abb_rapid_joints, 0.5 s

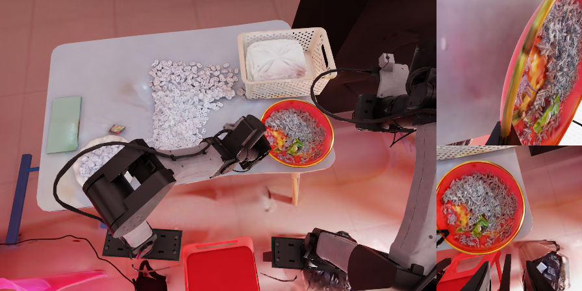R joints -12 77 96 -84 -7 -10, 273 -269 297, 43 3 -90, -1 -100 -3, 27. L joints -47 99 49 5 9 -82, 280 -101 64, 36 -61 -70, 37 -60 71, 3. Camera -33 24 816, 39 2 -92, 6 -100 1
T_ROB_R: MoveAbsJ [-12.3,77.2,95.6,-83.9,-6.7,-9.9], vmax, fine, tool0;
T_ROB_R: g_MoveTo 26.6;
T_ROB_L: MoveAbsJ [-46.5,98.9,48.7,5.0,9.1,-81.9], vmax, fine, tool0;
T_ROB_L: g_MoveTo 3.0;

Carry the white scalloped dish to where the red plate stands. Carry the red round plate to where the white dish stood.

T_ROB_R: MoveAbsJ [-13.5,77.0,97.6,-84.7,-5.6,-11.5], vmax, fine, tool0;
T_ROB_L: MoveAbsJ [-44.4,104.4,45.3,13.1,7.5,-81.8], vmax, fine, tool0;
T_ROB_L: g_MoveTo 0.0;
